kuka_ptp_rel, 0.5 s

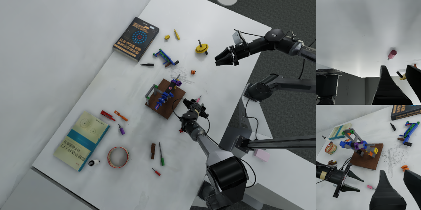R joints -27 62 -31 70 57 -69, 274 -247 200, 67 52 -53, 28 -84 -47, 33. L joints -38 114 -61 -73 38 -64, 248 -68 48, -6 -70 -71, 99 -12 3, 35. Camera 321 237 876, 13 -22 -97, -87 -49 0

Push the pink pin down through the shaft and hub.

R: PTP_REL {A1 0.02, A2 0.02, A3 -0.07, A4 -0.08, A5 0.05, A6 0.04}
R: GRIP(33.3)
L: PTP_REL {A1 -0.32, A2 -0.08, A3 0.15, A4 -0.19, A5 -0.34, A6 0.35}
